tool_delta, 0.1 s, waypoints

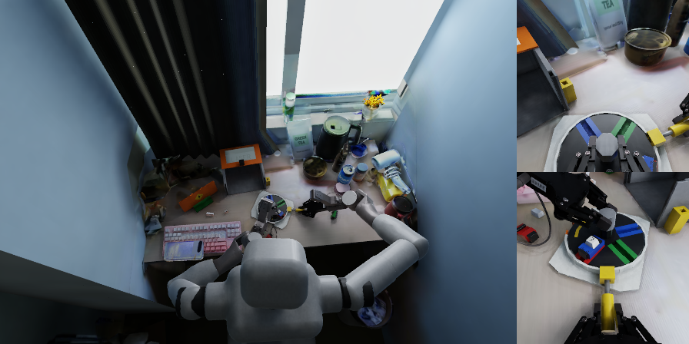R 176 1313 541, -80 59 7, 9 1 100, 17. L 39 1274 552, 36 42 83, 92 0 -40, 26. Camera 1335, -2 87 50, 100 2 0

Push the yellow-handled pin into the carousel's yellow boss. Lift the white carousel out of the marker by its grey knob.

R501500501500500500483 L500500500500499500486
